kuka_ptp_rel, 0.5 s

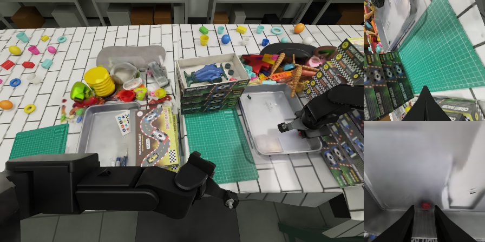R joints -63 54 106 -74 -24 46 38, 478 -432 20, 0 -27 -96, 100 8 -3, 28. L joints 28 -24 -88 120 -18 -22 -66, 341 -48 112, 55 -47 -69, -63 31 -71, 0. Torso joints 12. Base. Camera 220 23 580, 49 0 -87, 0 -100 -1

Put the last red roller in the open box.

R: PTP_REL {A1 0.00, A2 0.00, A3 0.00, A4 0.56, A5 0.09, A6 -0.27, A7 -0.87}
R: GRIP(28.6)
